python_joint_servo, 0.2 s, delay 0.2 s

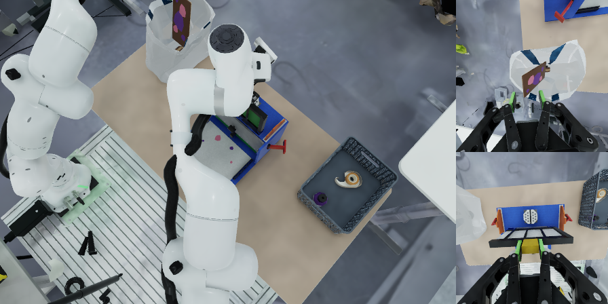R joints 40 35 -4 -41 -4 87 37, 605 10 348, 24 2 -97, -1 -100 -2, 35. L joints -27 34 55 -56 -36 93 106, 736 434 355, 27 -7 -96, -96 2 -27, 54. Camera 255 -259 1183, 21 20 -96, 68 -73 0
right.servo_j([0.693, 0.609, -0.073, -0.724, -0.067, 1.510, 0.647])
right.gripper.move(0.035)
left.servo_j([-0.476, 0.588, 0.957, -0.972, -0.622, 1.615, 1.845])
left.gripper.move(0.054)

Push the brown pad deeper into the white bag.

right.gripper.move(0.000)
left.servo_j([-0.453, 0.621, 0.959, -0.940, -0.621, 1.639, 1.840])
